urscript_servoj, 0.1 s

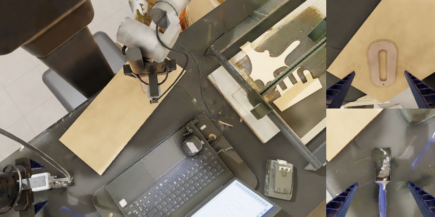R joints 0 -80 20 -116 -72 58 -121, 260 -352 62, 13 22 -97, 87 -50 1, 103. L joints -28 40 -50 -126 40 103 55, 204 137 38, 0 0 -100, -57 -82 0, 103. Camera 452 -25 863, -15 14 -98, 66 75 0
servoj([-0.0071, -1.3911, 0.3440, -2.0329, -1.2576, 1.0200, -2.1205]) # right
rq_move(1) # right
servoj([-0.4869, 0.6942, -0.8640, -2.1945, 0.6947, 1.7969, 0.9558]) # left
rq_move(0) # left

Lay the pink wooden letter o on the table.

rq_move(0) # right
servoj([-0.4937, 0.7011, -0.8695, -2.1948, 0.6992, 1.7923, 0.9519]) # left
